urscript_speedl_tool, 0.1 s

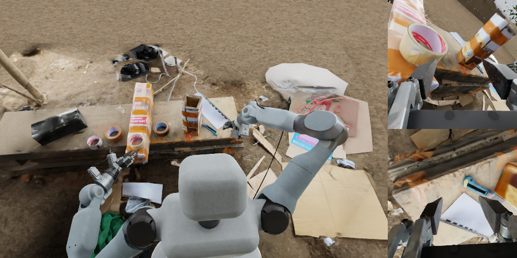R 188 1073 713, -28 91 30, -95 -31 8, 53. L -333 988 528, 44 24 86, 76 -61 -22, 64. Camera 1186, -1 83 56, 100 2 0

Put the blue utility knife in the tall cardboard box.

speedl(in_tool([-0.019, 0.041, 0.048, 0.13, 0.18, -0.70]), a=5) # right
rq_move(123) # right
speedl(in_tool([-0.006, 0.030, 0.018, -0.10, 0.05, -0.25]), a=5) # left
rq_move(109) # left
